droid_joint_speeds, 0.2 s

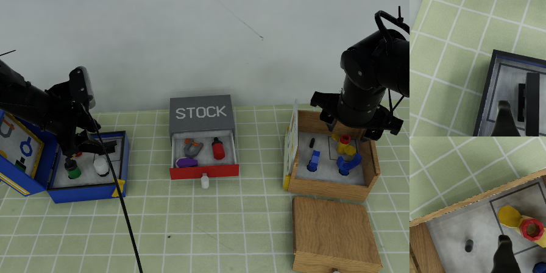R joints 19 118 -94 -18 58 58, 459 -212 106, 29 -19 -94, -54 -84 0, 50. L joints 10 124 -97 -36 61 100, 480 271 84, 24 -46 -86, -94 -31 -10, 48. Camera 24 42 581, 67 2 -74, -1 -100 -4

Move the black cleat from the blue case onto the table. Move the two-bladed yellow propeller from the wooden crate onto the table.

[-0.08, 0.17, 0.03, 0.04, -0.20, -0.04, 0.55, -0.08, 0.16, -0.06, -0.01, -0.09, -0.02, 0.57]
